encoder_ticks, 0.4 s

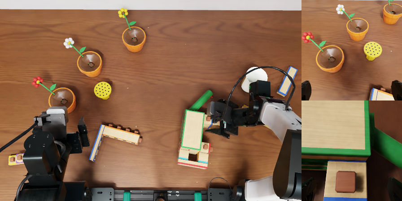R joints -7 94 43 -38 -44 -91, 258 -171 58, 11 69 -71, 99 -13 3, 75. L joints 1 24 37 -47 -2 0, 205 262 233, 84 7 -55, 7 -100 -2, 82. Camera 24 31 901, 34 0 -94, 0 -100 0
1967,3121,2539,1617,1545,1015,75,2059,2316,2471,1508,2029,2043,82

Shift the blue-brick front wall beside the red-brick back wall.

1982,3133,2517,1653,1543,1060,76,2061,2330,2466,1510,2063,2046,84
